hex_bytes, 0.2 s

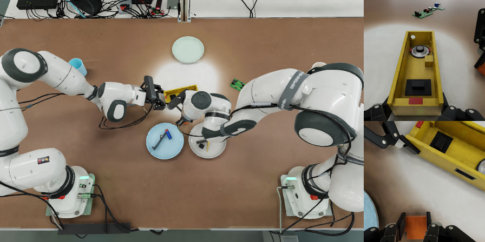R 3 1033 403, -18 97 19, 72 0 69, 35. L -83 1037 520, 78 60 18, 22 1 -98, 71. Camera 1055, -1 94 35, 100 1 0

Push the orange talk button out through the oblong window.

89A85E7017E280D867FFF800800800800800800A70
